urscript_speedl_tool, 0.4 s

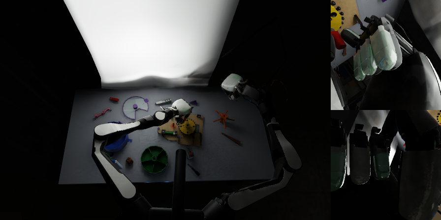R 342 1000 554, -35 91 -23, 53 -1 -85, 0, tips 44 82 60, 46 61 67, 19 76 -1, 32 72 -13, 47 73 -29. L 108 1130 465, 41 87 -28, 65 -6 76, 10, tips 16 -88 64, 20 -55 69, 9 -76 -4, 27 -74 -14, 44 -77 -30. Camera 1209, 0 91 42, 100 0 0

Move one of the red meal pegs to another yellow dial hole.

speedl(in_tool([0.000, 0.000, 0.000, 0.00, 0.00, 0.00]), a=5) # right
rq_move(255) # right
set_thumb([0.000, 0.000, 0.000]) # right
set_index([0.000, 0.000, 0.000]) # right
set_middle([0.000, 0.000, 0.000]) # right
set_ring([0.000, 0.000, 0.000]) # right
set_little([0.000, 0.000, 0.000]) # right
speedl(in_tool([-0.014, 0.047, 0.020, 0.62, -0.06, 0.67]), a=5) # left
rq_move(255) # left
set_thumb([0.000, 0.000, 0.000]) # left
set_index([0.000, 0.000, 0.000]) # left
set_middle([0.000, 0.000, 0.000]) # left
set_ring([0.000, 0.000, 0.000]) # left
set_little([0.000, 0.000, 0.000]) # left
